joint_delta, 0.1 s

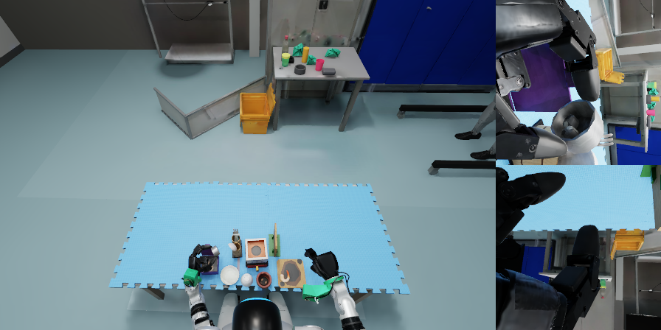R joints 16 -55 -8 -19 -32 -8 -10, 276 -216 188, 46 25 -85, 74 42 52, 40, tips -4 58 135, -5 106 133, -43 38 56. L joints -12 11 23 34 -13 -24 -20, 331 188 144, 49 -87 2, -84 -48 -25, 39, tips 9 -63 134, 7 -108 136, -38 -38 67. Camera -45 6 1182, 64 2 -77, -1 -100 -3

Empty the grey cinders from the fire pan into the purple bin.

R500500500500500500500505t500500500i500499500 L446493539652426391414461t500500500i500499500
